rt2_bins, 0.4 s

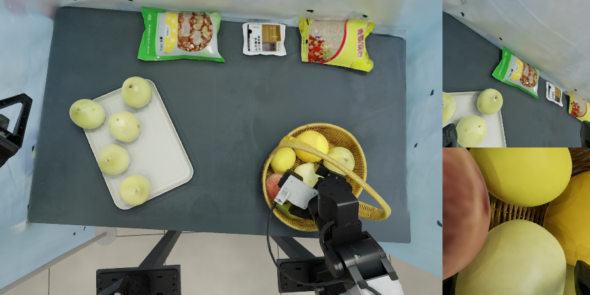R 242 -206 54, 54 -4 -84, 75 -43 50, 88. L 368 316 332, 80 -27 -53, 13 -79 60, 92. Camera 268 24 711, 10 -3 -99, -5 -100 2

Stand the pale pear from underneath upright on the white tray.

0 128 128 128 128 128 128 24 128 128 128 128 128 128 13
